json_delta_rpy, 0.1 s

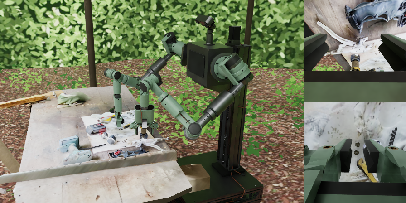R 507 -152 50, 0 0 -100, -10 -99 0, 18. L 457 232 151, -12 -38 -92, 95 -31 0, 70. Camera 943 1676 888, -32 -88 -34, -94 35 0

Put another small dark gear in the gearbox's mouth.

{"right": {"position": {"x": -0.3, "y": -0.2, "z": -4.3}, "rotation": {"roll": -0.1, "pitch": -0.1, "yaw": 0.3}, "grip": 0.26}, "left": {"grip": 0.94}}
